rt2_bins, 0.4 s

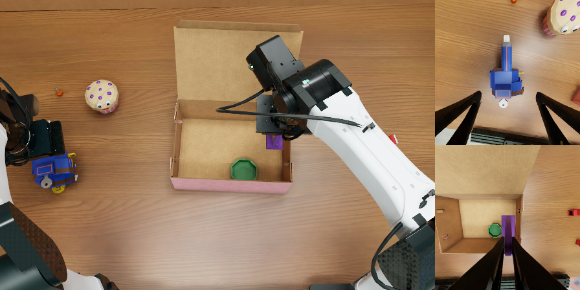R 331 -90 192, 24 -2 -97, -7 -100 0, 9. L 309 394 132, 14 2 -99, 20 -98 0, 84. Camera 23 42 902, 35 -1 -94, -3 -100 0

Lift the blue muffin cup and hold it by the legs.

0 128 128 128 128 128 128 255 128 132 125 128 128 129 10
